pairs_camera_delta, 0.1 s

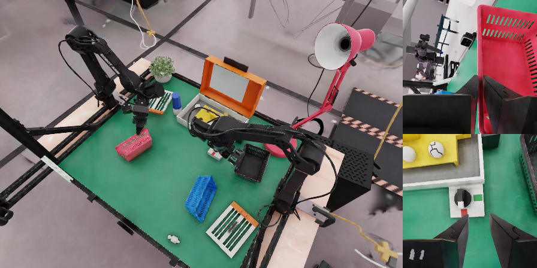R 80 58 930, 11 21 97, 77 59 -22, 22. L -265 -6 973, -6 96 -26, -28 24 93, 5. Camera 914, 0 -55 -83

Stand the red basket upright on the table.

R: position x=-1 y=+2 z=-12 rotation rx=+1.6 ry=-1.3 rz=-0.1 grip=+1 | L: position x=+3 y=-7 z=-14 rotation rx=+0.6 ry=-0.6 rz=-0.1 grip=-5
